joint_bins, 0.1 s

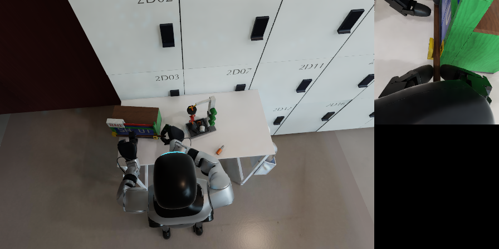R joints -47 -4 60 29 27 40 -47, 350 80 47, 18 72 -67, 98 -10 16, 8, tips -13 78 124, -13 95 122, -50 44 58. L joints -14 26 -27 38 41 8 72, 353 221 57, 85 -9 -51, 51 -4 86, 17, tips 8 71 122, 9 94 127, 46 41 54. Camera -126 -34 1085, 46 -1 -89, -7 -100 -2

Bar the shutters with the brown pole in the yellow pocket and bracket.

128 128 128 128 128 128 128 0 128 128 128 128 128 128 128 128 128 128 128 128 129 128 128 128 62 128 128 128 128 128 128 128 128 128
